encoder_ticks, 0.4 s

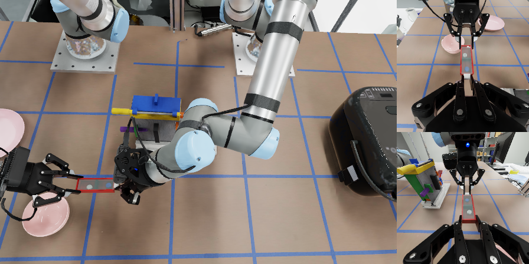R joints 68 -60 95 -95 -40 -126, 619 -260 128, -1 82 -57, 100 0 -1, 37. L joints -108 -129 -83 -43 53 66, 619 -145 127, -1 -64 -77, -100 1 1, 18. Camera 826 17 823, -47 7 -88, 2 100 7
2825,1360,3132,963,1587,611,37,817,583,1100,1559,2647,2801,18

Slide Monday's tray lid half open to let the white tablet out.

2825,1360,3132,964,1587,611,0,829,593,1085,1555,2644,2816,0
